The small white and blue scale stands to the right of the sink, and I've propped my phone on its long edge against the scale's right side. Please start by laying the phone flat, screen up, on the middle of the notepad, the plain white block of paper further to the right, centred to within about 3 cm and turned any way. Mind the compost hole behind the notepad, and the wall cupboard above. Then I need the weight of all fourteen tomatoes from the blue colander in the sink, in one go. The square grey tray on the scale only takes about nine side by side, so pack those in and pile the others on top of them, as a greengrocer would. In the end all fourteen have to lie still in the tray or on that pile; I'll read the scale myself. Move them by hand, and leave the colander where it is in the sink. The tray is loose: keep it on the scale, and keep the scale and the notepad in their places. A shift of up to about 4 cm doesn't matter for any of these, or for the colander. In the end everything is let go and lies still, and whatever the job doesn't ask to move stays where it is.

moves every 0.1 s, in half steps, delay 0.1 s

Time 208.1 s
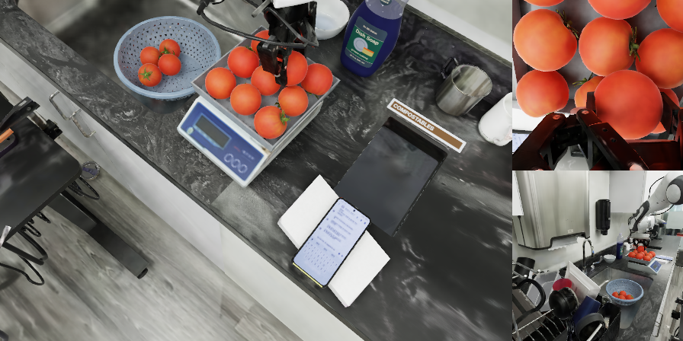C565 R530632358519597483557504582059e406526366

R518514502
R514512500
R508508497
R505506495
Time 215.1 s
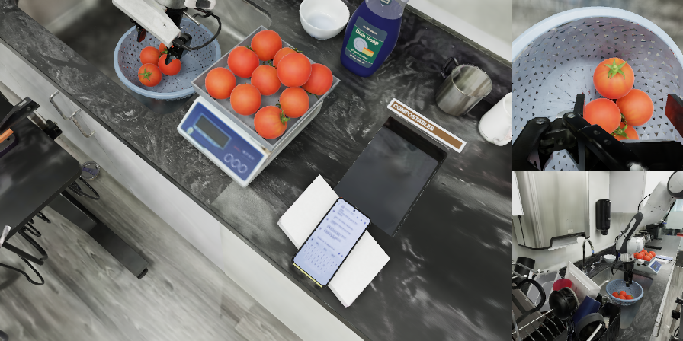C565 R455675404465594496420472553077e404526371

R506512499
R504506499
hold
hold
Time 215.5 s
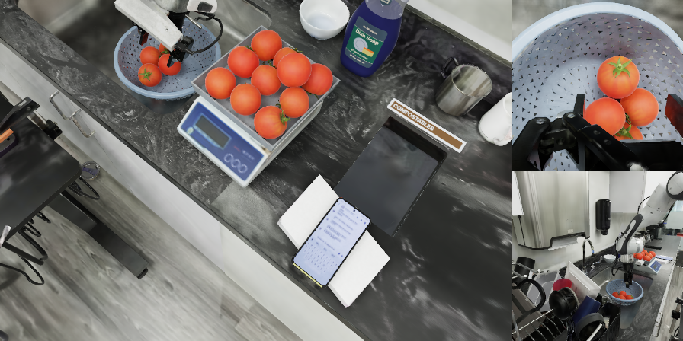C565 R456677404465594496420472553077e405528371

hold
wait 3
R488526498
R477554497
R471568498
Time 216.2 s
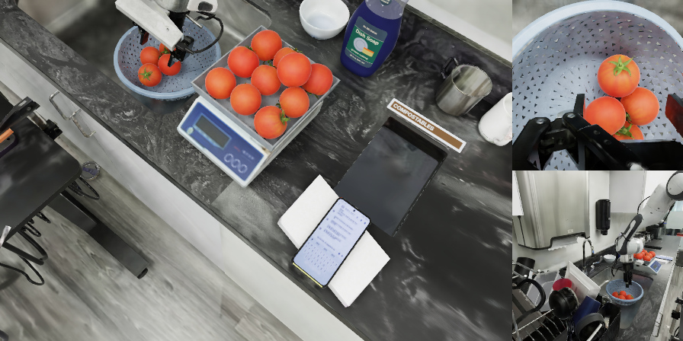C565 R456677404466594496419472552077e405528371

R465580496
R467574496
R471564496
R477552497
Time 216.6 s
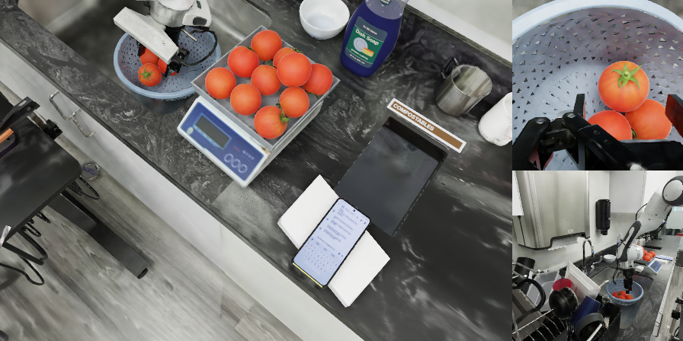C565 R452688404466594496419473552077e408534373

R484534498
R486528500
R488522500
R488522502
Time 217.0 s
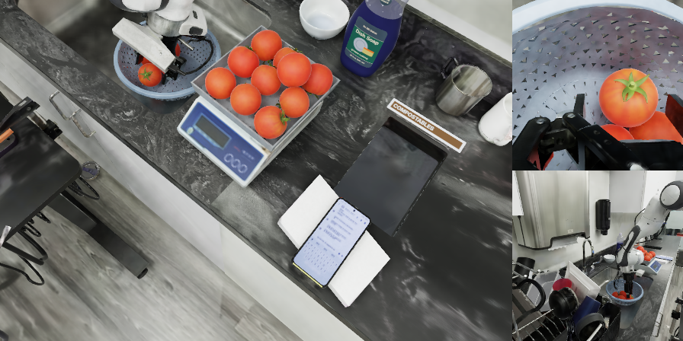C565 R450694403466594495419473552077e409537374

R488522500
R488524500
R490524499
R490522501
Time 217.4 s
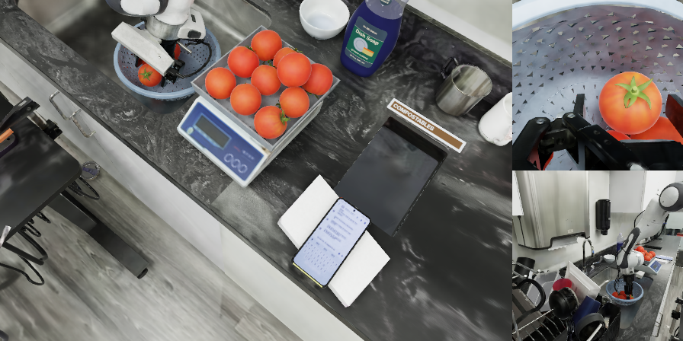C565 R449696403466594495419473552077e410539374

R492516501
R494510503
R496506503
R499504504
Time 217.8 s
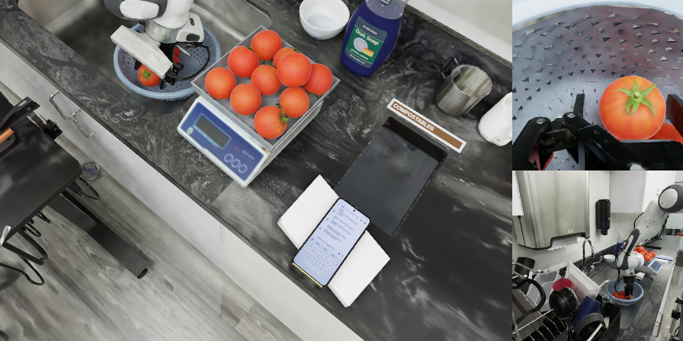C565 R448698403466594495419473552077e410540374

R499504504
R498504502
R498504502
hold
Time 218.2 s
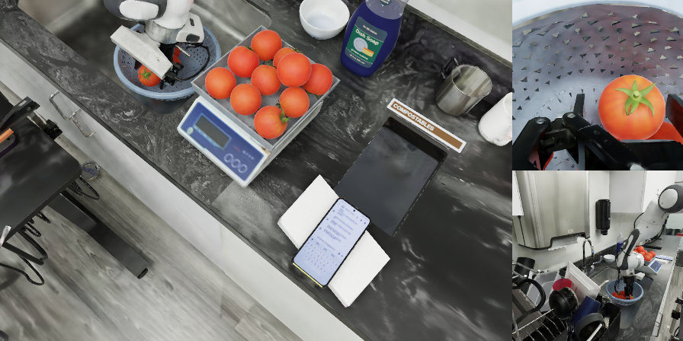C565 R448698403466594496419473552077e410540374

hold
hold
hold
hold
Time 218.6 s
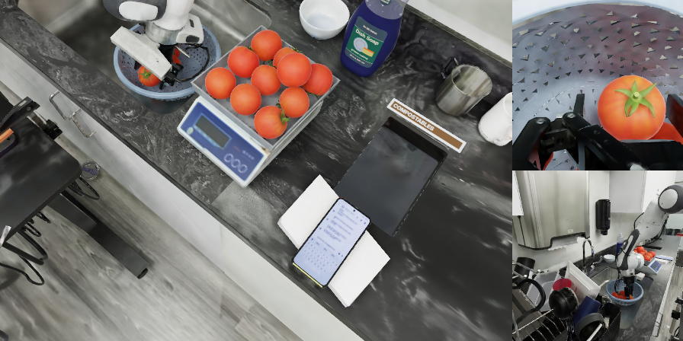C565 R448699403466594496420472553077e410540375

R502498500500500498460
R502498500500500498460
R500498500500500498460
R498498498500500500460
